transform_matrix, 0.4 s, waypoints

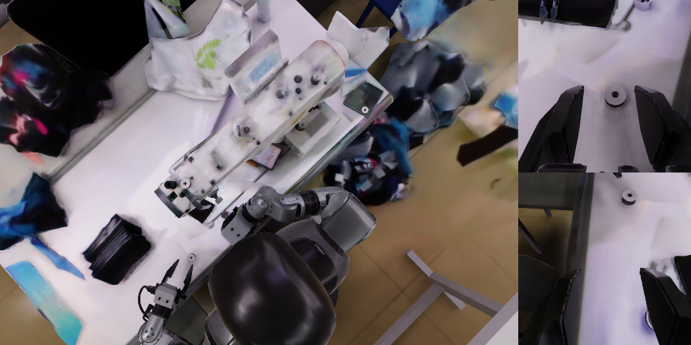R 107 84 67, -7 80 -60, 100 8 -1, 41. L 123 245 42, 40 -77 -49, -89 -45 -2, 37. Camera 147 -59 792, 5 -4 -100, -66 -75 0
right matrix: -0.045 0.996 -0.071 0.107 0.595 0.084 0.799 0.084 0.802 -0.006 -0.597 0.067; gripper: 0.041
left matrix: 0.208 -0.893 0.400 0.123 -0.445 -0.450 -0.774 0.245 0.871 -0.017 -0.491 0.042; gripper: 0.037

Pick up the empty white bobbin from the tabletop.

right matrix: -0.045 0.996 -0.071 0.107 0.596 0.084 0.799 0.084 0.802 -0.007 -0.597 0.067; gripper: 0.042
left matrix: 0.233 -0.885 0.402 0.119 -0.442 -0.465 -0.767 0.248 0.866 0.001 -0.500 0.039; gripper: 0.038
